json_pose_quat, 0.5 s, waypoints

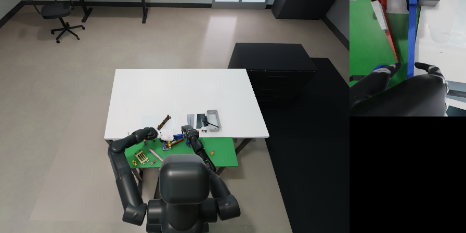R 535 -59 64, -3 16 -99, 99 12 -2, 24, tips 2 91 167, 2 135 185, -10 96 122, -27 101 119, -48 106 117. L 463 50 91, -2 -4 -100, 19 -98 3, 25, tips -4 102 164, -3 147 172, 7 110 114, 24 113 115, 42 111 114. Camera -88 40 1249, 56 -3 -83, -4 -100 1
{"right": {"position": [0.535, -0.059, 0.064], "rotation": [0.067, -0.663, -0.744, -0.049], "gripper": 0.024, "thumb": [0.002, 0.091, 0.167], "index": [0.002, 0.135, 0.185], "middle": [-0.010, 0.096, 0.122], "ring": [-0.027, 0.101, 0.119], "little": [-0.048, 0.106, 0.117]}, "left": {"position": [0.463, 0.050, 0.091], "rotation": [0.019, 0.995, 0.093, -0.014], "gripper": 0.025, "thumb": [-0.004, 0.102, 0.164], "index": [-0.003, 0.147, 0.172], "middle": [0.007, 0.110, 0.114], "ring": [0.024, 0.113, 0.115], "little": [0.042, 0.111, 0.114]}}

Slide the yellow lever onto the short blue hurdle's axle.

{"right": {"position": [0.538, -0.064, 0.091], "rotation": [0.064, -0.667, -0.741, -0.050], "gripper": 0.030, "thumb": [0.002, 0.091, 0.166], "index": [0.002, 0.134, 0.185]}, "left": {"position": [0.467, 0.052, 0.117], "rotation": [0.020, 0.995, 0.093, -0.008], "gripper": 0.032, "thumb": [-0.004, 0.103, 0.163]}}
